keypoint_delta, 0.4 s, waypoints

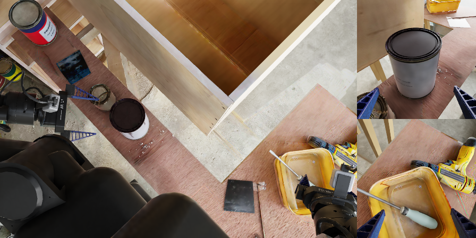R 391 816 4, 26 75 60, 96 -15 -24, 89. L -249 856 192, 94 34 -3, -3 0 -100, 103. Camera 985, 0 98 21, 100 0 0

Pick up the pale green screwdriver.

R533503515472538407437536503 L500500500500500496500500505
